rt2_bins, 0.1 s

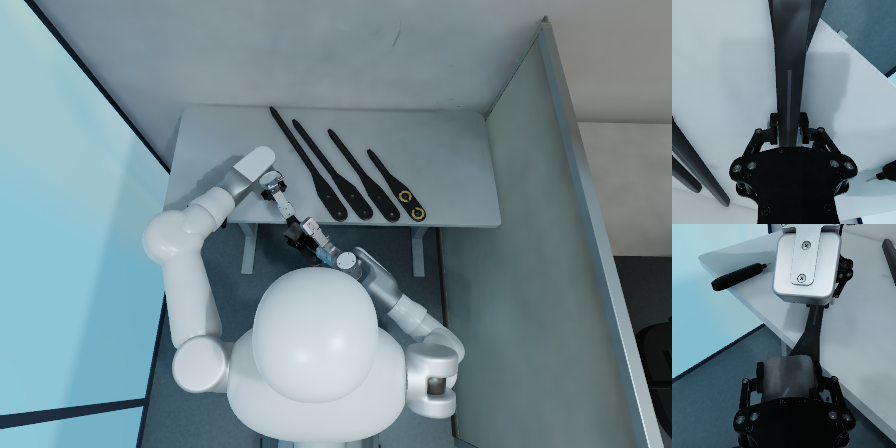R 440 118 22, 56 72 -40, 79 -62 -1, 58. L 575 197 17, 13 -3 -99, -58 81 -10, 24. Camera -4 -19 1202, 38 0 -93, 5 -100 2

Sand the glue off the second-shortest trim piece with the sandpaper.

0 128 120 128 128 128 128 110 128 128 128 128 128 128 216
